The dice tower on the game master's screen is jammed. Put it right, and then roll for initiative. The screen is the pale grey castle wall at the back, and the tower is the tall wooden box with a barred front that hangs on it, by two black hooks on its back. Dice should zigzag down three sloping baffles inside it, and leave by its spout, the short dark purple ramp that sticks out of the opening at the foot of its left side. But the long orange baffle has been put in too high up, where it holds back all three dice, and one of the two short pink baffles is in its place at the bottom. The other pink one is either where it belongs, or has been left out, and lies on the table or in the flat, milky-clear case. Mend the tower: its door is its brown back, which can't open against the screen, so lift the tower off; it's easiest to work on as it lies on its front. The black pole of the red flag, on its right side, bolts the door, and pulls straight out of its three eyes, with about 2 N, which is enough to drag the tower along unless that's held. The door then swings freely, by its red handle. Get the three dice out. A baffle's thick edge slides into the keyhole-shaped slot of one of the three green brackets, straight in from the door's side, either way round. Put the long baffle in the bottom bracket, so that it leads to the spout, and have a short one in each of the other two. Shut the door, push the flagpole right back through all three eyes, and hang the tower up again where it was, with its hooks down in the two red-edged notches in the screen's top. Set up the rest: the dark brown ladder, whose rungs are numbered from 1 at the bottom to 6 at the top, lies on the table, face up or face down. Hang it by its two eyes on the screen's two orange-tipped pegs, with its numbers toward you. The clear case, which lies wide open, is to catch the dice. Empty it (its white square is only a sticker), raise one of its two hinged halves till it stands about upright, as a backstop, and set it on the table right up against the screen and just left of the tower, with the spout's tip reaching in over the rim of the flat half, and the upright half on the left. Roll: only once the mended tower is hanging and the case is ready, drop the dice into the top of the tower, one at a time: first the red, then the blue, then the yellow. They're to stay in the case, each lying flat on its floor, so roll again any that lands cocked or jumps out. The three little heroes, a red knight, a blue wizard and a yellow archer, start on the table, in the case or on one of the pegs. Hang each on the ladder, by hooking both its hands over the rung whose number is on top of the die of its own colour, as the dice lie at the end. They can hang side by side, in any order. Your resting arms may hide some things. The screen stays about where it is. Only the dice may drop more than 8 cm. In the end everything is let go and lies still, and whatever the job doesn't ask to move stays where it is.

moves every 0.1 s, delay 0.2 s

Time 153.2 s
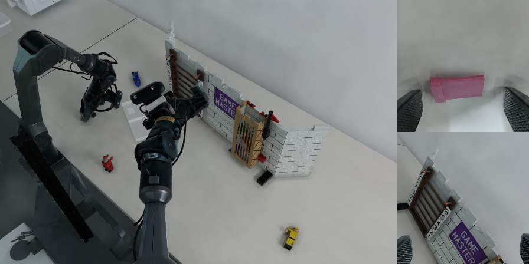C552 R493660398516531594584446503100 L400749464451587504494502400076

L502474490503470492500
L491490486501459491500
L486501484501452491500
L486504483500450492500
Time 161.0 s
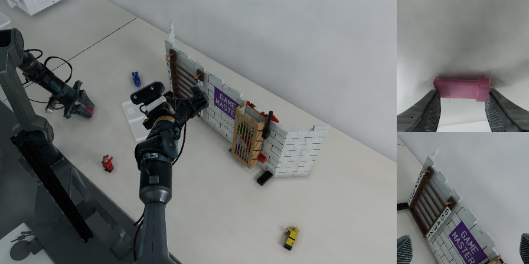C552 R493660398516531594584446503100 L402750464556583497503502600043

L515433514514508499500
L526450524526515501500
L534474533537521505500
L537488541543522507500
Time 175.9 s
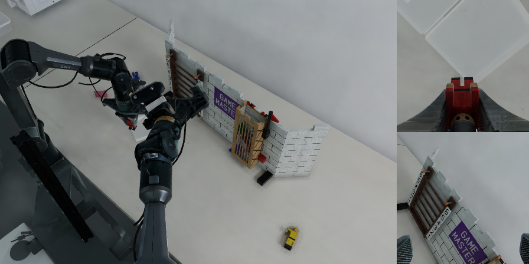C552 R493660398516531594584446503100 L447734443501600501596499472021

L479495581501497502490
L473495579501497501490
L468498572500497501490
L466501565500497501490
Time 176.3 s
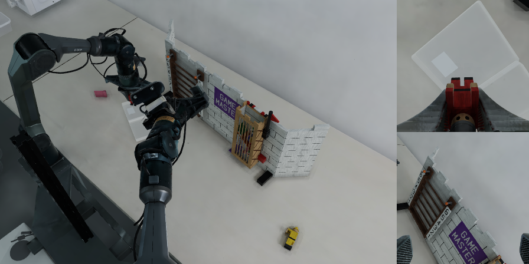C552 R493660398516531594584446503100 L442734470501600501598500478021

L475514543
L484525526
L493526512
L497523507
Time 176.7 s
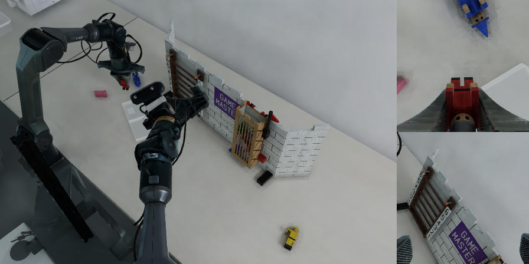C552 R493660398516531594584446503100 L434738486499600499598500482021

L498512505
L498504505
L498499504
L498498504
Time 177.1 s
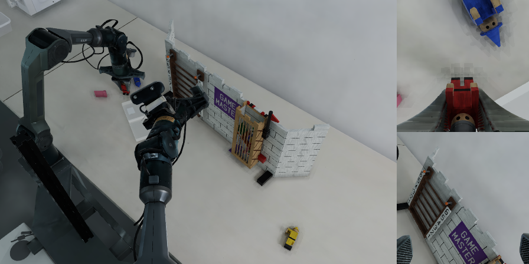C552 R493660398516531594584446503100 L434744486499600499598501481021

L498498504
L498498504
L498498503
L499499503
L499499502
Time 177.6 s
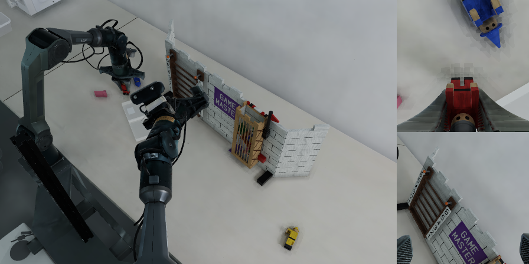C552 R493660398516531594584446503100 L433744486499600499598501481021

L500499502
hold
hold
hold
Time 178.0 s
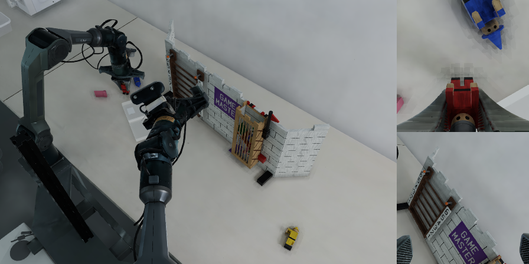C552 R493660398516531594584446503100 L433744487499600500598501480021

R497508513497500502500 L500502501
R495516526493499504500 L500505501
R493530543487499506500 L500508501
R490541553483499508500 L500510500499500501490
R487551556481498509460 L499509499
R486556555480498510460 L499507498
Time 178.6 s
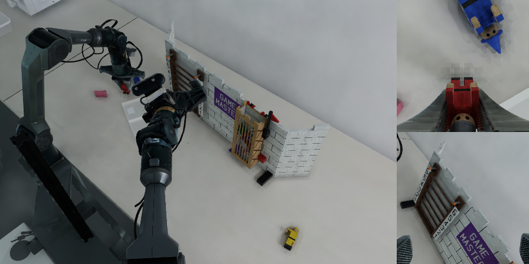C552 R491668410513542590587451510100 L434745488500600501598500480021

R483560551481497510460 L499504498
R482561548482497510469 L500502499
R481564543483496510482 L500502499500500501535
R480565540483496510494 L500502499500500501535
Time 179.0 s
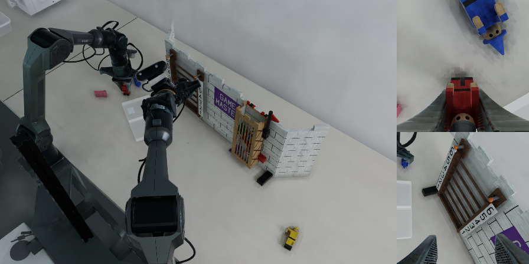C552 R485688428505562578591464522042 L433746488499600500598501480021

R479567535484495511500 L500486498500500501528
R479568532484495511500 L500470498499500500508
R479565526486495511500 L498451498501500499500
R481561521487496510500 L496436496503501497500
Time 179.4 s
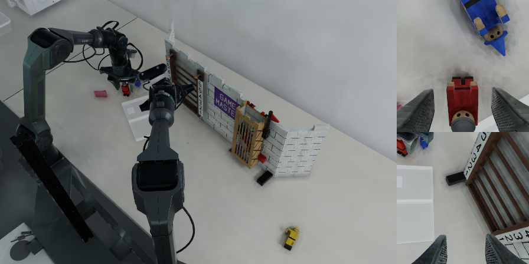C552 R478711441494576565592479533037 L433744488499600501598502480055

R485551515489497509500 L489426489511504493500
R487542512491497508500 L481421483517506490500
R491529508494498506500 L473421475522508488500
R494521506496499504500 L468425471524509487500
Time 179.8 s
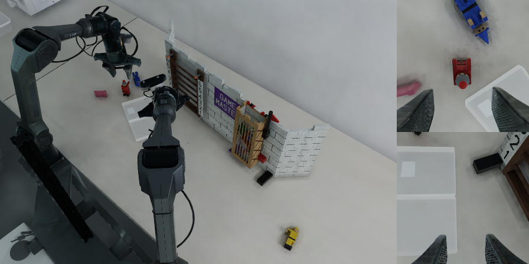C552 R472732446484583553592494538037 L431722486506599511597497477055

R498510503498500503500 L465431465527509487500
R500502502 L463436461530510488500
R501498500 L462446456531509489500
R502497500 L461454455532509490500
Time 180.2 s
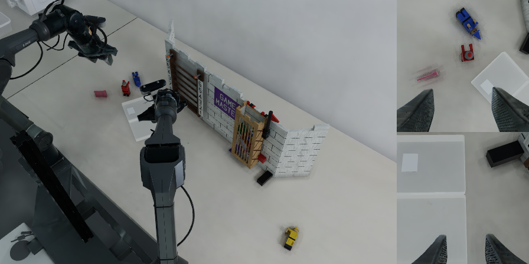C552 R470738448480584550592498539037 L420698474522590537593491465055

R502497500 L465467458530507491500
R502497500 L470476463528506493500
R502498500 L479486472522504495500
R501498500 L484491479517503496500
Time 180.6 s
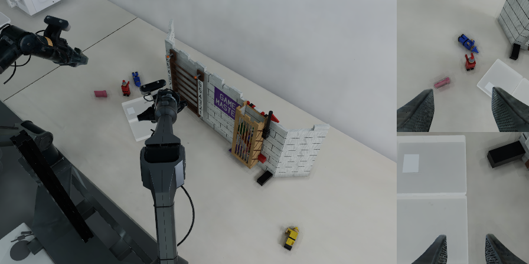C552 R470737448480584550592499539037 L408685460535570562589495455055

R500498500 L491495489510502498500
L497497495505501498500
L501498499
L502498499
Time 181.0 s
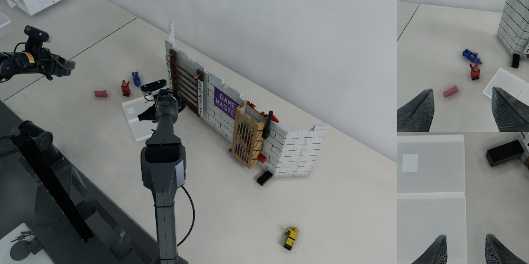C552 R470737448480584550592499539037 L403683455538559571588501452055

L502499499
L502499499
L502499500
hold
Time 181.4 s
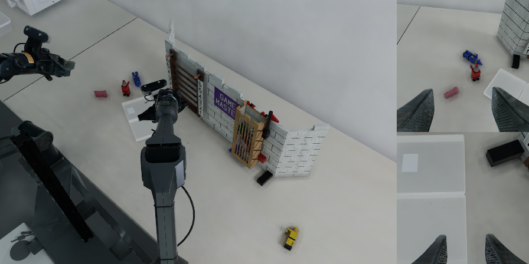C552 R470737448480584550592499539037 L403682455538558572588501452055

hold
hold
hold
R496510507
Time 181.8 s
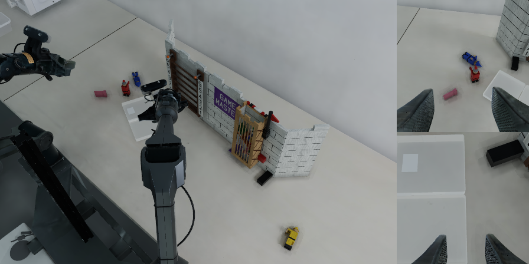C552 R470737448480584550592499539037 L403682455539558572588500452055

R492521515
R490530518
R490537518
R491534515
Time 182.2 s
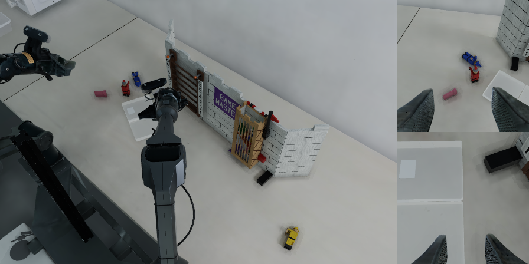C552 R470740451480584551592499539037 L403682455539558572588500453055

R493527513
R496517508
R498510505
R498506503
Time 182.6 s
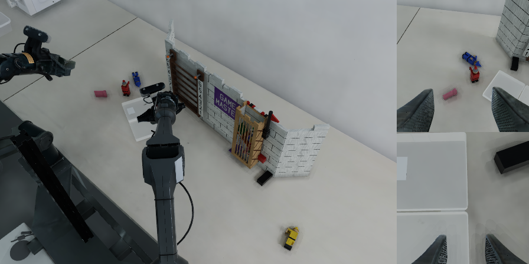C552 R467748455479584549592500540037 L403682455539558572588500453055

R499505503
R499506502
R499506502
R500506502
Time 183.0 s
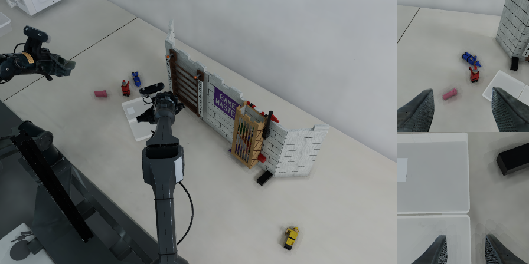C552 R466748455479584550592500539037 L403682455539558572588500452055

R500504501
hold
hold
hold
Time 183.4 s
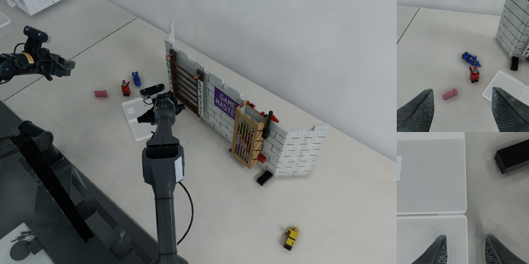C552 R467750455480584550592499539037 L403682455539558572588500452055

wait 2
R500502500
R500504500
R500504500
R500504499
R500504498
R500503498
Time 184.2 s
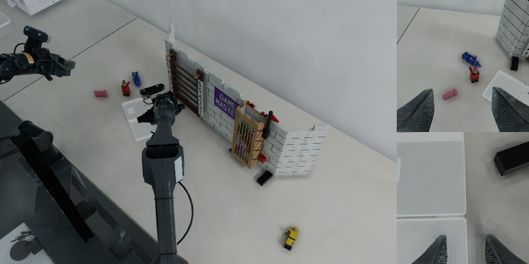C552 R467750456480584551592499539037 L403682455539558572588500452055

R500503498499499500464
R500504498499499500464
R499503498499499500478
R499503498
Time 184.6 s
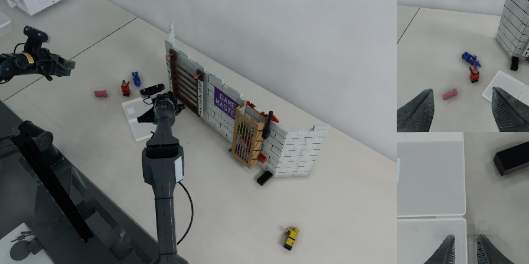C552 R467750456480584551592499539003 L403682455539558572588500452055

R499503498
R499503498
R501489496499501500499
R504475493499502499499
R517472472497513498499
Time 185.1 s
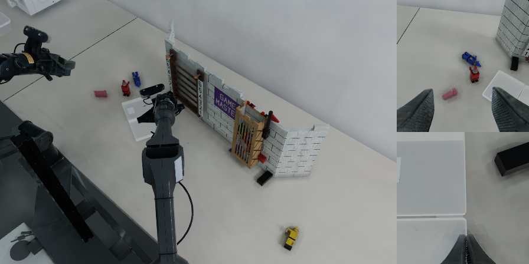C552 R467750456480584551592499539002 L403682455539558572588500452055

R531470453497523497499
R535475438500527497499
R534479433503527498499
R531484431504525500499
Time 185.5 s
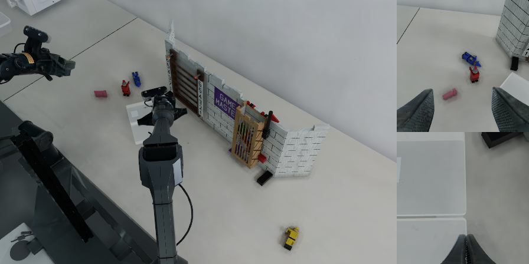C552 R473744441492588547597497523002 L403682455539558572588500452055

R529487429504524502499
R528490429503525504499
R528492429502527505499
R532494430500531505499
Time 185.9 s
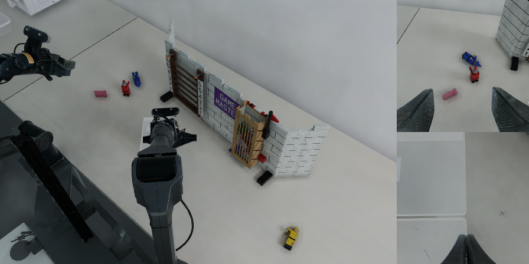C552 R483742415505588547600496496002 L403682455539558572588500452055

R537495430499534505499
R542496431498538504499
R545497429496541503499
R548497427496545501499
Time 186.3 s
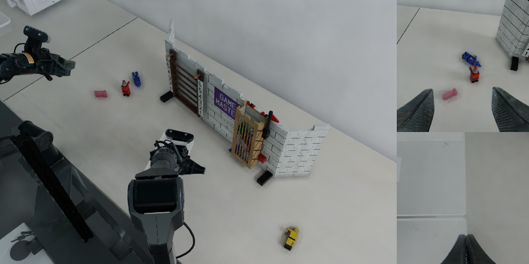C552 R493741392517589542593500462002 L403682455539558572588500452055

R549496426497547498499
R552494428500549495499
R553492430502550493499
R561490440503550491499
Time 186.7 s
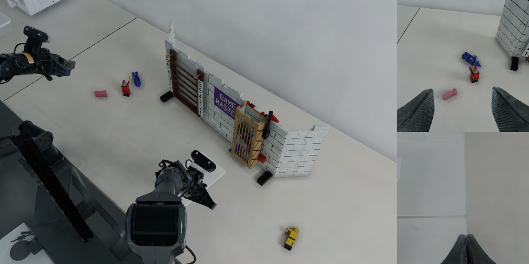C552 R507740369533591526564499423002 L403682455539558572588500452055

R567489449503549490499
R574489469503542491499
R578491485502535493499
R581495496501526495499
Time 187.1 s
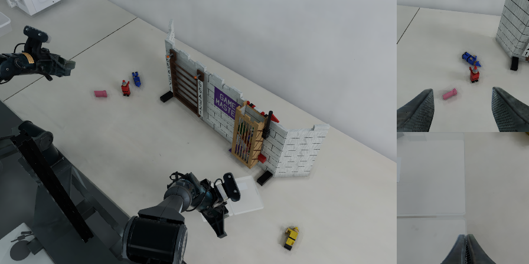C552 R526738352550587506515498401002 L403682455539558572588500452055

R582499499501521497499
R579504497500516497499
R575508496500512498499
R565513505500508498499
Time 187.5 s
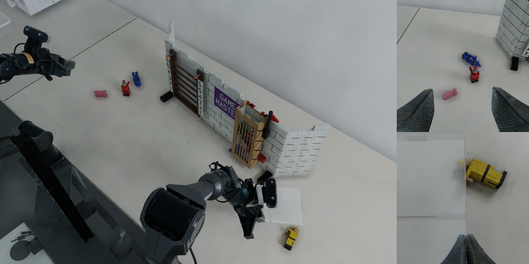C552 R552739352552585492487499401002 L403682455539558572588500452055

R556516515500505498499
R541519520500502498499
R531520520
R519518512
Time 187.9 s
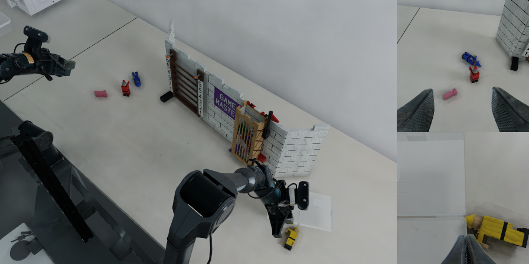C552 R569745355551585487479498402002 L403682455539558572588500452055

R512515506
R508507501501502498499
R506504499
R504504498
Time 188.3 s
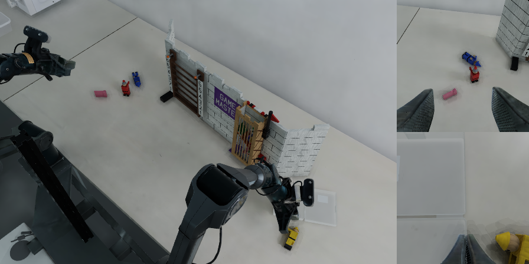C552 R573750359552585488480499402002 L403682455539558572588500452055

R503504497
R503504497
R503504497
R502503497
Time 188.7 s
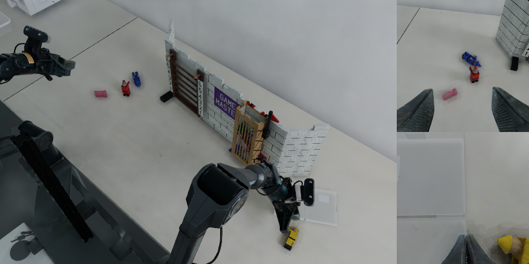C552 R574750359553584488481499402002 L403682455539558572588500452055

R501503497
R500503497
R499503498
R499503498
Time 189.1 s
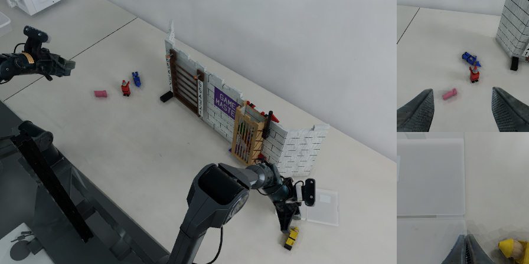C552 R574750359553584488480499402002 L403682455539558572588500452055

R499503498
R499502498
R499502498
R499502498
R499502498
R499502499
R499502498
R499502499
R499502499
R499502499
R499502499500500500514
R499502499500500500514
R499501499500500500510
R499496501
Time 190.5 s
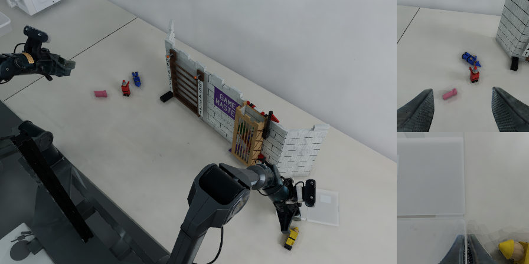C552 R574752358552585488479499402014 L403682455539558572588500452055

R499496502
R499497502
R491484504
R484472506
R475458508500497499540
R471448511500496498540
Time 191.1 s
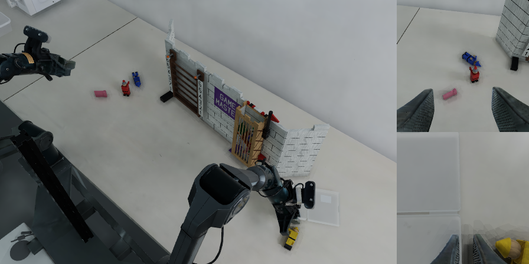C552 R572750358551585488479499402015 L403682455539558572588500452055

R459443514500488497540
R449442516500482497540
R441443516500475497539
R437444515501472496523
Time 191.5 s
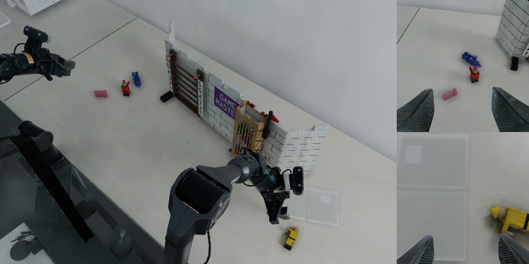C552 R560734363555584494490500400077 L403682455539558572588500452055

R443444524501469496507
R449443534501467495500
R463444549501468495500
R474442561503469495500
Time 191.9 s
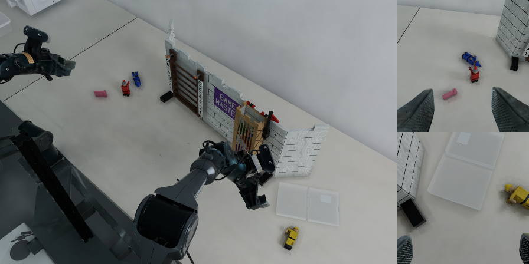C552 R541718370556582514524500403099 L403682455539558572588500452055

R482444563504473495500
R485449561503475495500
R486459550501479496500
R486464543501482496500
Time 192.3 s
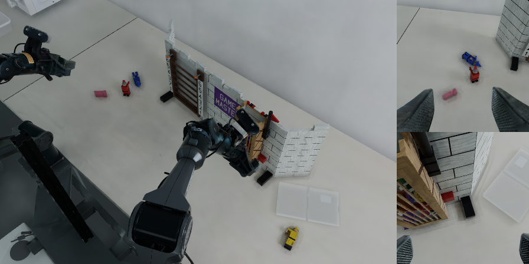C552 R534702389553578533553500415099 L403682455539558572588500452055

R489472531501486497500
R491477524502490497500
R494483514502494498500
R496487508502497499500
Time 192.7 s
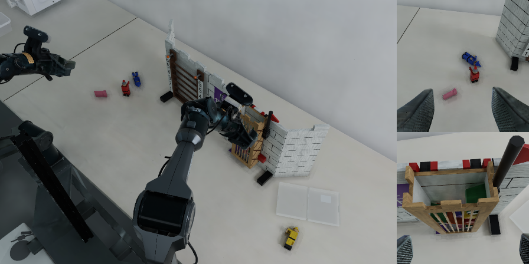C552 R531695401549577542566498425099 L403682455539558572588500452055

R497489504
R497490503
R498490503
R498490503
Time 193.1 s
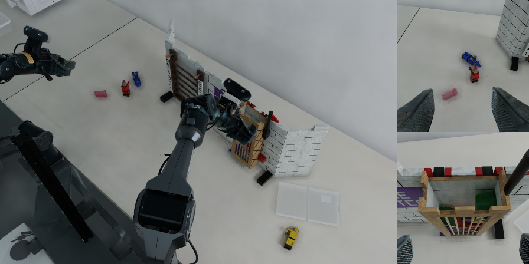C552 R531694402548576543568498427099 L403682455539558572588500452055

R498492503
R498495501
R499497500
R500498500
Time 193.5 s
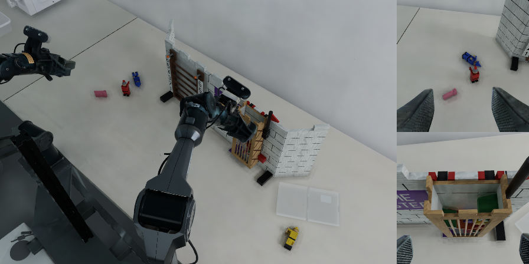C552 R530693403548576544568499427099 L403682455539558572588500452055

R500498500
hold
hold
hold
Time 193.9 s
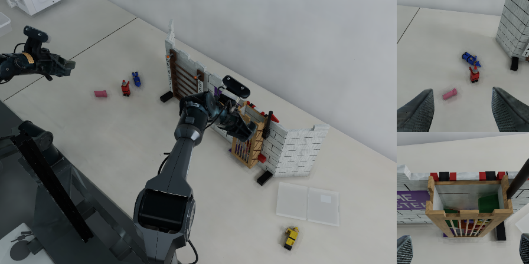C552 R530692403548576544568499427099 L403682455539558572588500452055

R505504502
R510508504
R511511506
R512513507
R509511506
R505508504
R503507502
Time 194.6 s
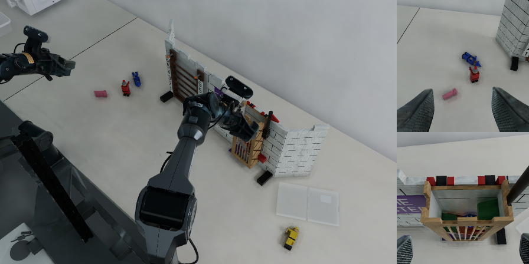C552 R533694404548575544569499427099 L403682455539558572588500452055

R503506502
R503506502
R503506502
R502505501
R501504500
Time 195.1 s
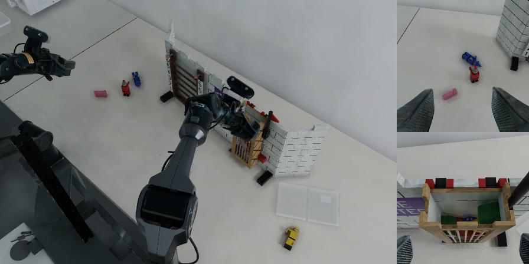C552 R533695405548575545569499427099 L403682455539558572588500452055

R500503500
hold
hold
hold
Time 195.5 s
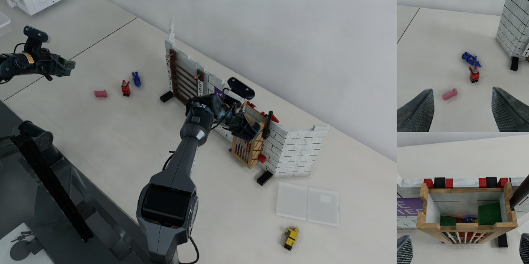C552 R534696405548576545569499427099 L403682455539558572588500452055

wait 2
R501501500
R502503501
R503504502
R503505503
R504506504
